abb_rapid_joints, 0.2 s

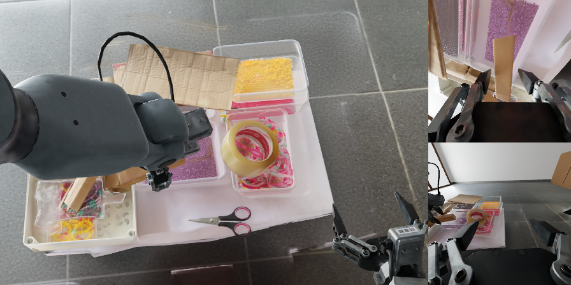R joints -101 70 30 129 17 -13 3, 424 -216 394, 96 13 -26, 14 -99 1, 101. L joints -46 -81 123 -87 -103 35 -3, 548 132 271, 26 11 -96, -89 -37 -29, 56. Camera 114 33 1199, 46 -2 -89, -4 -100 0
T_ROB_R: MoveAbsJ [-100.9,70.1,30.4,128.7,16.5,-12.5,3.4], vmax, fine, tool0;
T_ROB_R: g_MoveTo 101.4;
T_ROB_L: MoveAbsJ [-46.1,-80.9,122.7,-86.7,-102.8,34.9,-3.0], vmax, fine, tool0;
T_ROB_L: g_MoveTo 56.4;

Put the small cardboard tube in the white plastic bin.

T_ROB_L: MoveAbsJ [-46.3,-80.8,122.7,-86.5,-102.8,34.8,-2.9], vmax, fine, tool0;
T_ROB_L: g_MoveTo 56.3;
